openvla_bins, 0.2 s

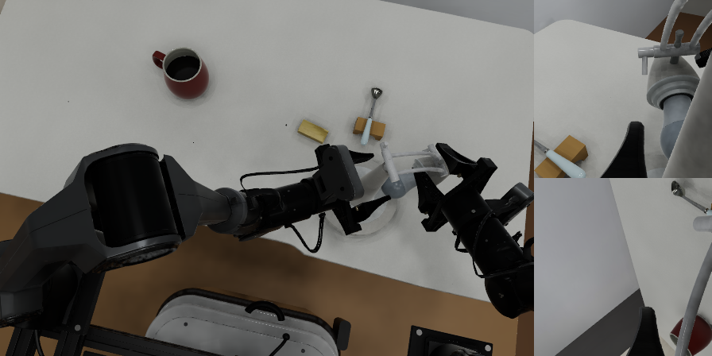R 264 -22 681, -25 -72 64, -34 69 64, 54. L 174 2 698, 90 -21 38, 31 92 -22, 67. Camera 852, 0 -23 -97

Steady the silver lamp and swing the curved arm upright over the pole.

127 124 133 126 129 130 138 133 127 131 127 128 129 171
